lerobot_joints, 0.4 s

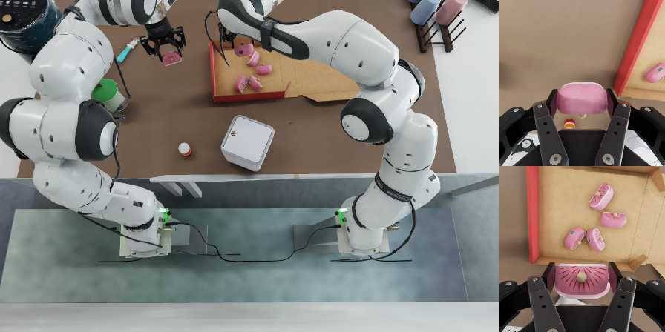R joints 28 26 16 -72 -8 96 35, 520 32 236, -2 -2 -100, 17 -99 2, 63. L joints -15 1 1 -113 -8 106 -22, 508 280 187, -17 -9 -98, 24 -97 5, 64. Camera -156 16 1131, 27 0 -96, -1 -100 0
{"right_j1.pos": 28.2, "right_j2.pos": 25.7, "right_j3.pos": 15.7, "right_j4.pos": -72.4, "right_j5.pos": -7.6, "right_j6.pos": 96.0, "right_j7.pos": 34.8, "right_grip.pos": 72, "left_j1.pos": -14.7, "left_j2.pos": 0.6, "left_j3.pos": 0.6, "left_j4.pos": -112.7, "left_j5.pos": -7.8, "left_j6.pos": 105.7, "left_j7.pos": -22.5, "left_grip.pos": 73}

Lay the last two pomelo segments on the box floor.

{"right_j1.pos": 27.4, "right_j2.pos": 33.0, "right_j3.pos": 17.7, "right_j4.pos": -64.3, "right_j5.pos": -9.8, "right_j6.pos": 95.0, "right_j7.pos": 12.1, "right_grip.pos": 27, "left_j1.pos": -15.5, "left_j2.pos": 2.5, "left_j3.pos": -0.1, "left_j4.pos": -112.8, "left_j5.pos": -1.9, "left_j6.pos": 109.6, "left_j7.pos": -15.8, "left_grip.pos": 28}
